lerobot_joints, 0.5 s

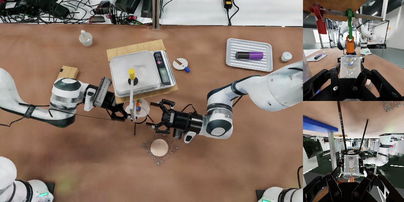R joints 2 38 40 -135 133 109 -8, 335 32 176, 17 98 10, -99 17 -3, 87. L joints 47 68 -78 -139 -54 157 143, 342 72 198, -24 -97 -11, -97 24 0, 68. Camera 3 0 1023, 42 2 -91, 3 -100 -1
{"right_j1.pos": 2.5, "right_j2.pos": 37.7, "right_j3.pos": 39.8, "right_j4.pos": -135.1, "right_j5.pos": 133.3, "right_j6.pos": 109.2, "right_j7.pos": -7.9, "right_grip.pos": 99, "left_j1.pos": 46.9, "left_j2.pos": 68.0, "left_j3.pos": -77.5, "left_j4.pos": -139.3, "left_j5.pos": -54.0, "left_j6.pos": 156.7, "left_j7.pos": 143.3, "left_grip.pos": 77}

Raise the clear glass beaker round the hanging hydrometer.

{"right_j1.pos": 5.3, "right_j2.pos": 41.2, "right_j3.pos": 39.1, "right_j4.pos": -131.4, "right_j5.pos": 135.9, "right_j6.pos": 111.1, "right_j7.pos": -10.3, "right_grip.pos": 99, "left_j1.pos": 46.9, "left_j2.pos": 68.0, "left_j3.pos": -77.5, "left_j4.pos": -139.3, "left_j5.pos": -54.0, "left_j6.pos": 156.7, "left_j7.pos": 143.3, "left_grip.pos": 31}
